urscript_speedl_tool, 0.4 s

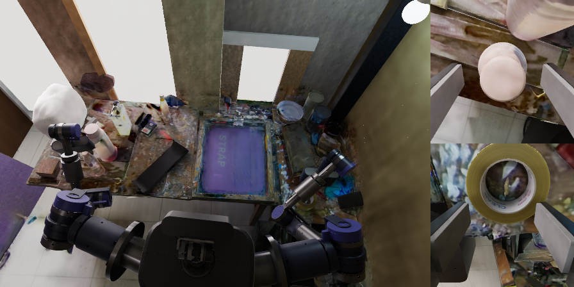R 520 1237 502, -1 99 -12, 99 0 -10, 52. L -654 1156 658, -6 97 22, 97 0 24, 61. Camera 1371, 2 85 53, 100 -2 0

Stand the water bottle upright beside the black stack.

speedl(in_tool([0.000, 0.000, 0.000, 0.00, 0.00, 0.00]), a=5) # right
rq_move(107) # right
speedl(in_tool([0.000, -0.001, 0.007, 0.00, 0.01, -0.01]), a=5) # left
rq_move(201) # left
